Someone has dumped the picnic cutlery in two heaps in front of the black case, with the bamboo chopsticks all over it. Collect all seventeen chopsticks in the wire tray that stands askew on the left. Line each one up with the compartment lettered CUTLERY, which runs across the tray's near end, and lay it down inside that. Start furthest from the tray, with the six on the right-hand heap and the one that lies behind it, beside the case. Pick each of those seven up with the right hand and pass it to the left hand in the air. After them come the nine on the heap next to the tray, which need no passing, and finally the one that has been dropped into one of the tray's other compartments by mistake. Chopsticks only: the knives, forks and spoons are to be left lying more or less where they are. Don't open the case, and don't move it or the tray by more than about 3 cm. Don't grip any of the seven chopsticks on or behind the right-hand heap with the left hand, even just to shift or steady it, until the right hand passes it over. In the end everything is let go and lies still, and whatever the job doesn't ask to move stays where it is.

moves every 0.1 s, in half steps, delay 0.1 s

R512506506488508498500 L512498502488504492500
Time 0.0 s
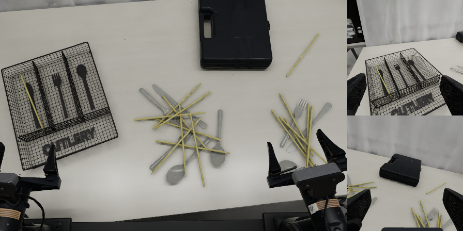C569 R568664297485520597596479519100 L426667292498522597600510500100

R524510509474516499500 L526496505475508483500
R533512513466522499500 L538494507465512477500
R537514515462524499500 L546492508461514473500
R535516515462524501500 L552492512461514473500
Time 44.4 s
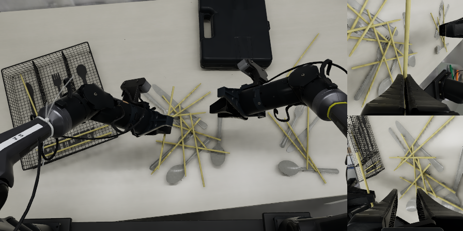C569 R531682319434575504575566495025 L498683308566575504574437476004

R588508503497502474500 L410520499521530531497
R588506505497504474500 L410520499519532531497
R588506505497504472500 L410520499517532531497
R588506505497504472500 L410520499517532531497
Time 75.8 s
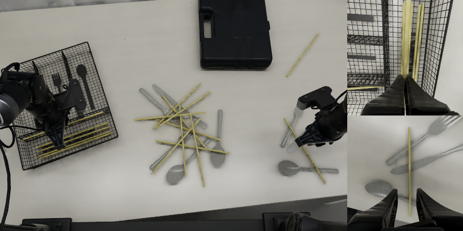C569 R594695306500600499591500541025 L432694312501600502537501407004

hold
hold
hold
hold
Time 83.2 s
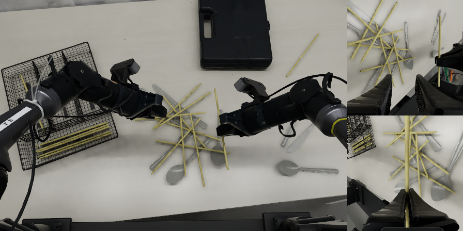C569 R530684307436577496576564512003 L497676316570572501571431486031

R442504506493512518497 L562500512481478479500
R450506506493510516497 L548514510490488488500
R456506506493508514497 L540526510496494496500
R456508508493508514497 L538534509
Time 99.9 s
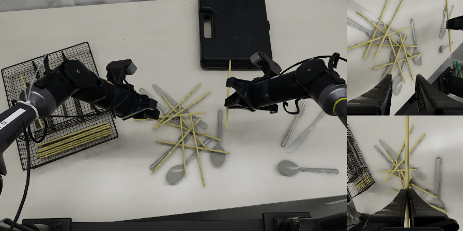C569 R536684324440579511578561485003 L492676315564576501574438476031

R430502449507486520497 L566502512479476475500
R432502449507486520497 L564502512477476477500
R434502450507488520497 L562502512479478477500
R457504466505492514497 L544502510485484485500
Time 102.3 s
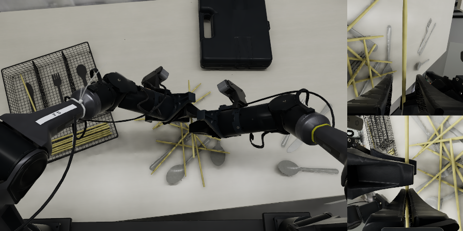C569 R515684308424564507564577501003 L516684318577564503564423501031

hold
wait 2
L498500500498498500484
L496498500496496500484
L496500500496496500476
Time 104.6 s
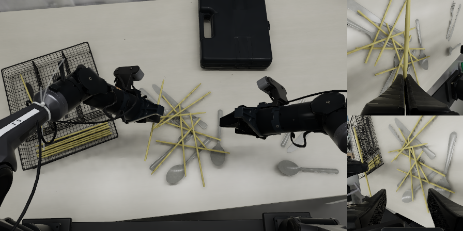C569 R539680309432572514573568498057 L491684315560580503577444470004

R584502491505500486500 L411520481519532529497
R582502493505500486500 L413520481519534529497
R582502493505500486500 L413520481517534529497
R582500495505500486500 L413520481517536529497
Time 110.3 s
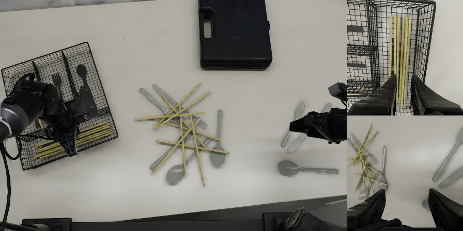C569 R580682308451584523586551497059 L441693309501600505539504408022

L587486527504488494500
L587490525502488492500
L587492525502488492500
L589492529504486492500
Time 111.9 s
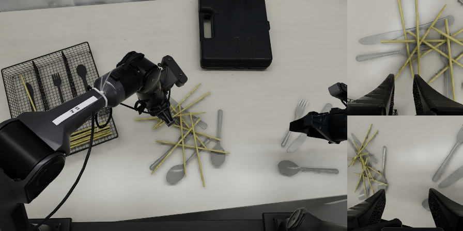C569 R580682308451584523586551497059 L494692328511599513557504418025

L577488521504490494500
L559490514502492496500
L548488512502494496500
L542488510
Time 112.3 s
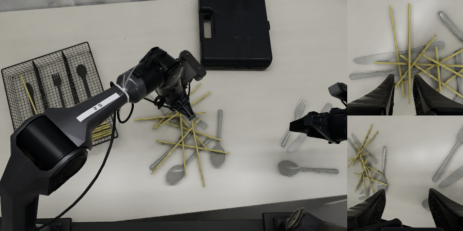C569 R580682308451584523586551497059 L505693331513598514560503420025

L538488509502496498500
L534488505
L528488503500496498500
L526488503
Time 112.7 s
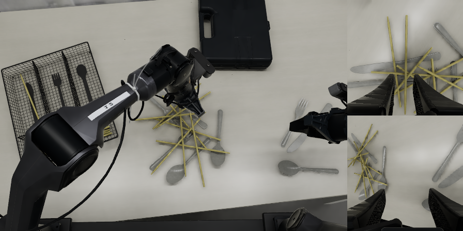C569 R580682308451584523586551497059 L510693333514598515562503421025

L520486501
L514494497
L510500496
L510504496
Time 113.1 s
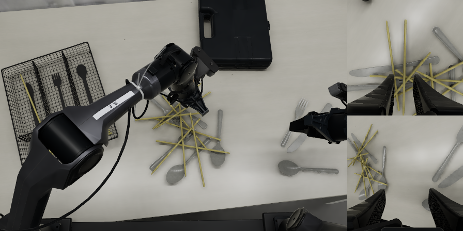C569 R580682308451584523586551497059 L512693334514598515562503422025

L508502498
L508498498
L510496498
L510494498
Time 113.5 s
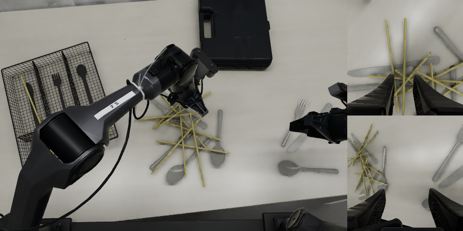C569 R580682308451584523586551497059 L512694333513598514562503422025

L510494498
L508494498
L506494500
L502494500
L502494500
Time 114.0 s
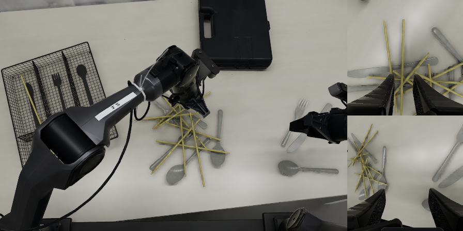C569 R580682308451584523586551497059 L513694333514598514562503422025

L502496502
L502496500
L500496500
L500496502
L500496502
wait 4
L506522510498498504489
L511550518492498508489
L511576520488498510494
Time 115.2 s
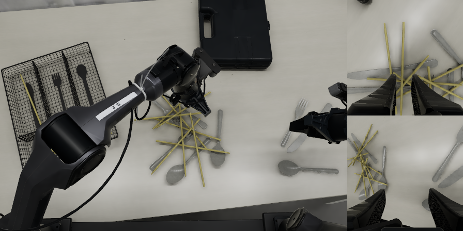C569 R580682308451584523586551497059 L514695334514598515563503422018

L504594510485500515500
L498588502488500512500
L496574500492500508500
L494554498496500504500
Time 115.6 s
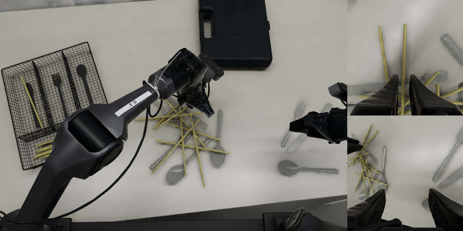C569 R580682308451584523586551497059 L516707336509599510563502422015

L498540502
L498528500
L494524498
L492522496
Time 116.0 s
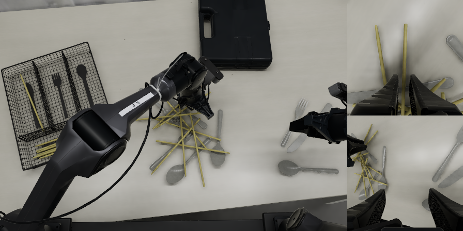C569 R580682308451584523586551497059 L517710337510599511563502422015

L492520494
L492520494
L492520494
L494518496496500504485
L496512496498500502485
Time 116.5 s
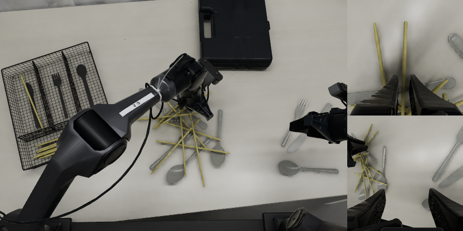C569 R580682308451584523586551497059 L516712337509599510563502422010

L498504498
hold
hold
L498490498
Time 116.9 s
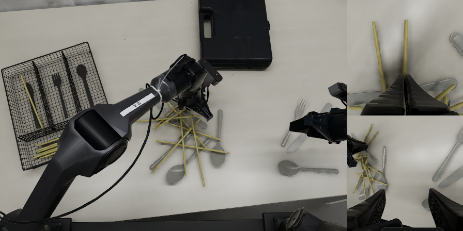C569 R580682308451584523586551497059 L516713337509599510563502422004

L498478498
L496442498504500496497
L498406498512500488497
L498378498517500483497
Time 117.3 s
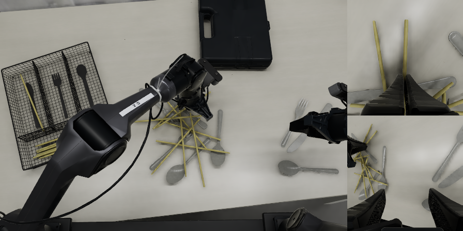C569 R580682308451584523586551497059 L516710336509599510563502422004

L500368500521500479497
L504406504517500483497
L504444506510500490497
L504474504506500496497
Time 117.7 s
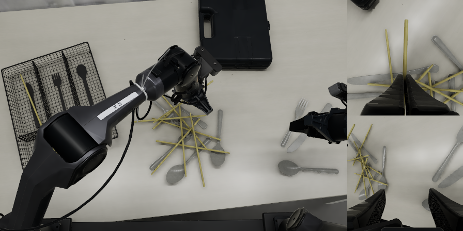C569 R580682308451584523586551497059 L515694335517597518563504422004

L502484504
L502484504
L502484504
L502486504
L502488502
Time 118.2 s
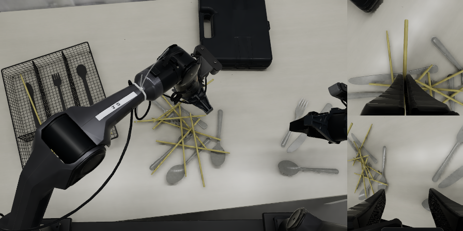C569 R580682308451584523586551497059 L515693336517597519563504422004

L502494502
hold
hold
hold
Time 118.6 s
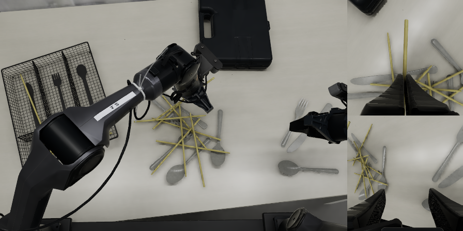C569 R580682308451584523586551497059 L516692336518596520563504422004

L474500491498502500497
L445502484498506500497
L425502479498508500497
L417502479500508498497
L419502479500510498497
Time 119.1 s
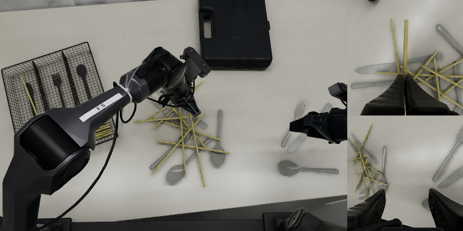C569 R580682308451584523586551497059 L507692333517597519560505420004

L421502477498510498497
L423502477498510498497
L423502475498508498497
L423502477498508496497
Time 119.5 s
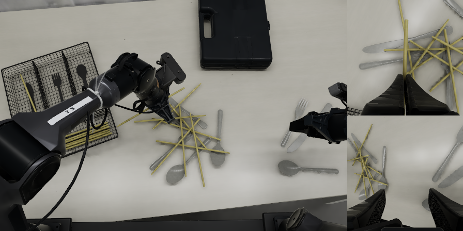C569 R580682308451584523586551497059 L493692329518597517556504417004

L421502477498510496497
L421502477498510498497
L421502475500510498497
L421502475498508498497
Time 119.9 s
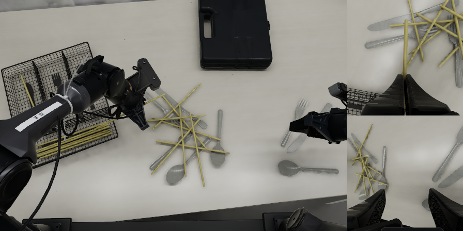C569 R580682308451584523586551497059 L479692325520597516551504414004

L423502475498508498497
L423504475498510498497
L423504473498510498497
L421504473498510498497
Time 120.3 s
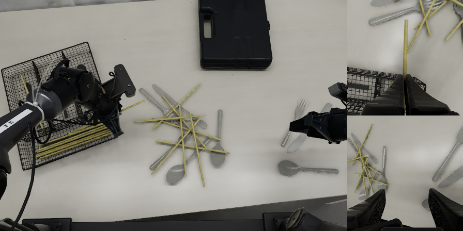C569 R580682308451584523586551497059 L465692321521597514546503411004

L421504473498510498497
L421504473498510496497
L423504469496510496497
L425512467496510496497
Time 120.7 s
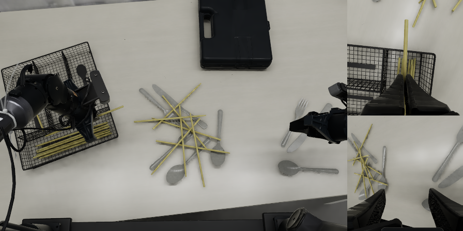C569 R580682308451584523586551497059 L451692318522596515542504409004

L429520467494510498497
L447542470494508498497
L463562475494504496497
L483578485496502496497
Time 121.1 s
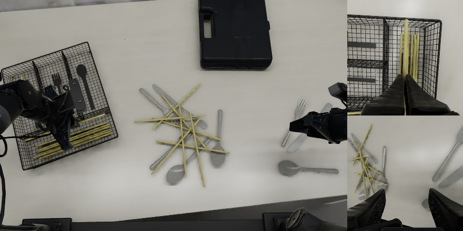C569 R580682308451584523586551497059 L439696314522597513537504407004

L494590494
L500576496
L502562496
L502540496
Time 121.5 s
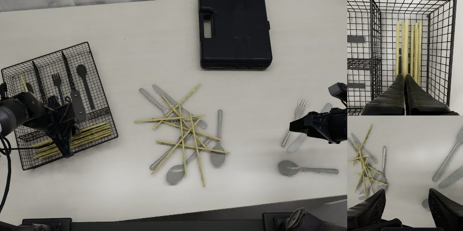C569 R580682308451584523586551497059 L438707313523596513536504407004

L502528496496496498497
L502518494494496498514
L502514492494498496511
L504512492494498496507
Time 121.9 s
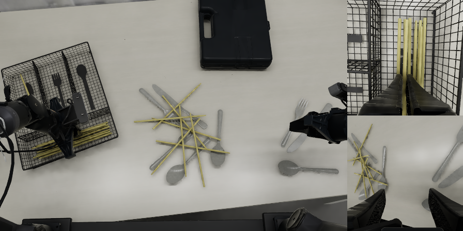C569 R580682308451584523586551497059 L438710314523596514536505407011

L504510492494498496500
L502510490494498498500
L502510490494498498500
L502478492494498498500
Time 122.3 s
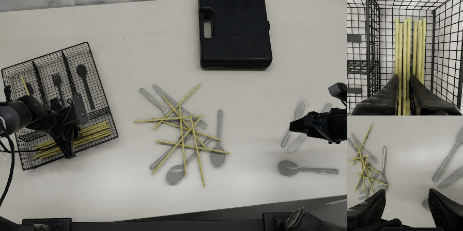C569 R580682308451584523586551497059 L438711314523596513536504407014

L502446494
L508414496496492498500
L514394501496486500500
L534406499494474500500
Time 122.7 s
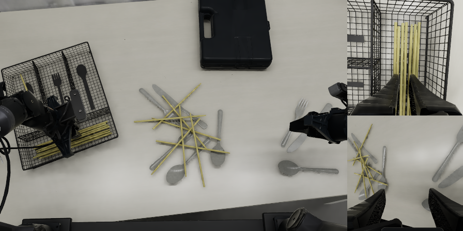C569 R580682308451584523586551497059 L438703313524596512539501408014

L554424494490466502500
L570452491488462502511
L580468491488460502511
L584478493490458502507
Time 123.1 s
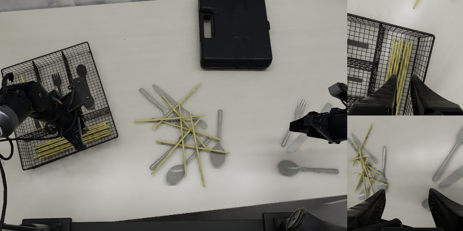C569 R580682308451584523586551497059 L447693312521597510555497416022

L586484495492458502500
L584486497492458502500
L584490497492458502500
L586492497492458502500
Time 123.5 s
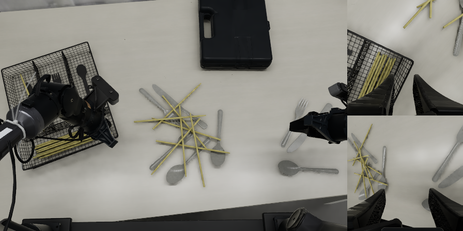C569 R580682308451584523586551497059 L462691311518598510573493431025

L586494495492458502500
L586494495492458502500
L586492495492456502500
L586492495492456504500
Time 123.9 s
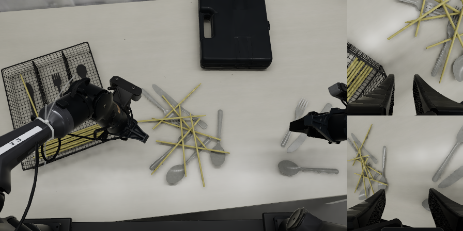C569 R580682308451584523586551497059 L476691310516598509586491451025

L586492495492458504500
L586492495494458504500
L586492495494458504500
L586492495494458504500
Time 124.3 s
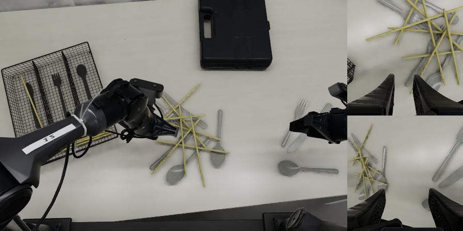C569 R580682308451584523586551497059 L491691309512599507596490473025

L586492495494458504500
L584492493496458504500
L576492493496462504500
L556490496498472504500
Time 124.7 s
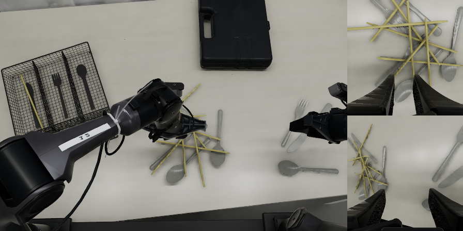C569 R580682308451584523586551497059 L505691308509599506600491496025

L546490496500476504500
L538492499500480504500
L536492497500482502500
L530492497500486502500
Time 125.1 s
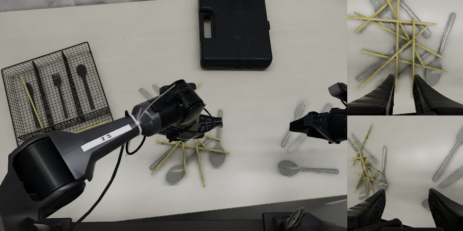C569 R580682308451584523586551497059 L513691307507600505599492510025

L526492497500488502500
L522490499502490502500
L514492499502494502500
L508498500
